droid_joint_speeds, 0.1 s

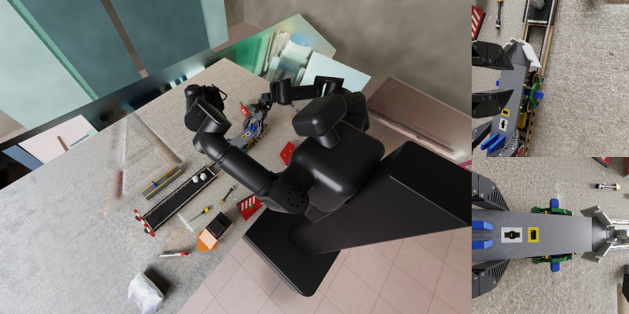R joints -54 -55 62 -117 -25 49 57, 424 -100 83, 0 49 -87, 100 0 0, 76. L joints -119 14 -137 -62 -141 46 73, 487 58 207, -24 -6 -97, 21 -98 1, 32. Camera -38 468 996, 38 -36 -85, -70 -71 -1

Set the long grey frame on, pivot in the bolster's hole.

[0.04, 0.01, 0.03, 0.05, 0.03, -0.06, -0.02, 0.67, 0.00, 0.00, 0.00, 0.00, 0.00, 0.00, 0.00, 0.71]
